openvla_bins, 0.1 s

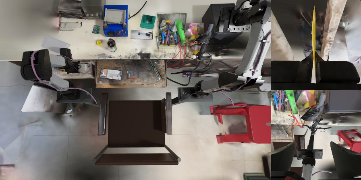R 437 -296 718, -3 -32 95, 100 -2 2, 87. L -460 -154 1087, -1 1 100, 1 100 -1, 3. Camera 1058, 0 -18 -98

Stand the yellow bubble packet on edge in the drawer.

128 128 128 128 128 128 255 128 128 132 126 128 128 0
